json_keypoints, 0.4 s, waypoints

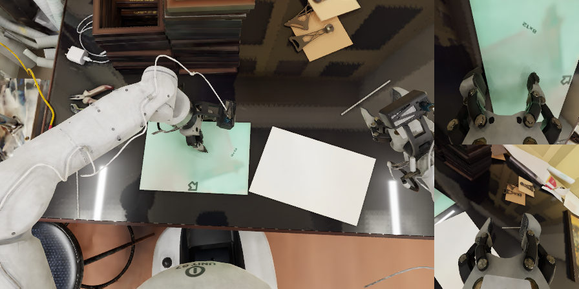R 419 -411 222, 86 24 -45, 40 -85 33, 60. L 433 -33 13, -17 -37 -91, -98 18 11, 85. Camera 252 -47 775, 19 -2 -98, -9 -100 0
{"right": {"points": [315.9, -439.5, 275.6, 403.3, -376.8, 209.1, 435.6, -445.1, 235.3]}, "left": {"points": [453.2, 11.2, 123.1, 381.3, -23.6, 19.2, 484.2, -42.6, 7.7]}}

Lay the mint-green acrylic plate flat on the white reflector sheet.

{"right": {"points": [262.7, -464.3, 265.0, 352.4, -402.9, 200.3, 385.7, -466.1, 235.7]}, "left": {"points": [437.2, 14.6, 122.3, 365.4, -19.6, 18.4, 467.6, -38.5, 6.6]}}
